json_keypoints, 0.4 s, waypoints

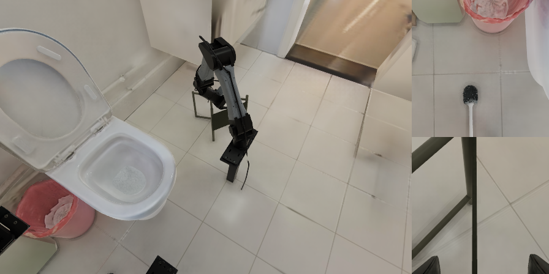R 198 -573 275, -49 -50 -71, -83 52 20, 52. L 273 355 681, 46 1 -89, -1 -100 -2, 98. Camera -123 174 1166, 29 -47 -84, -85 -52 0
{"right": {"points": [256.8, -513.0, 360.1, 227.5, -592.0, 267.5, 168.1, -554.7, 282.1]}, "left": {"points": [218.5, 353.7, 787.9, 272.5, 296.0, 679.9, 273.8, 414.2, 682.1]}}

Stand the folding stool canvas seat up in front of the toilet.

{"right": {"points": [216.8, -559.0, 302.4, 189.4, -641.3, 212.0, 129.4, -603.1, 224.2]}, "left": {"points": [218.5, 353.7, 787.9, 272.5, 295.9, 680.0, 273.8, 414.1, 682.2]}}
